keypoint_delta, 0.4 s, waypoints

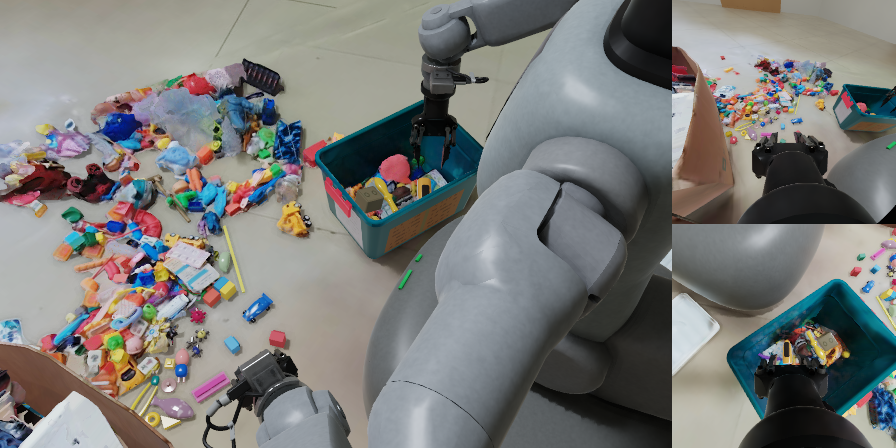R 203 1049 897, 1 96 -27, -100 1 3, 48. L -132 935 396, -33 74 59, 81 -10 58, 37. Camera 1202, 0 82 58, 100 0 0

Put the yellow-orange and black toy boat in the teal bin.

R498422539502501502493499502 L500500500503500503496500497
